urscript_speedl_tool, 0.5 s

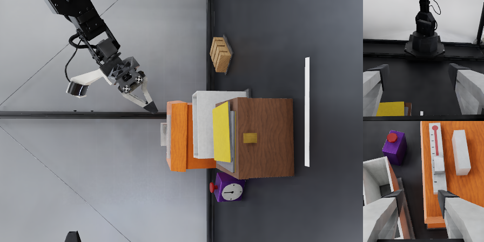R -553 34 23, -11 61 -78, -99 0 14, 35. L -306 -88 -161, -5 0 100, 100 -3 5, 61. Camera 227, -98 17 -2, 17 98 0

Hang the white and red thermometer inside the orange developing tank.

speedl(in_tool([0.004, 0.027, 0.027, 0.04, 0.11, -0.04]), a=5) # right
rq_move(114) # right
speedl(in_tool([0.000, 0.000, 0.000, 0.00, 0.00, 0.00]), a=5) # left
rq_move(0) # left
